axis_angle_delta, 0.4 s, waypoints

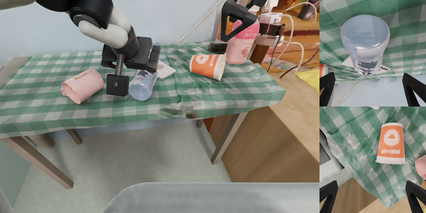R 470 -109 204, 24 14 -96, 89 -43 16, 89. L 442 125 106, 49 -9 -87, 19 98 1, 89. Base. Camera 64 60 345, 69 1 -72, 0 -100 0

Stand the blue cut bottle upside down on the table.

right position: 0.0 0.0 0.0; rotation: -0.34 0.94 0.05 0.5
left position: 0.6 -0.5 -3.6; rotation: 0.45 0.83 -0.33 1.5
base: 0.0 0.0 0.0
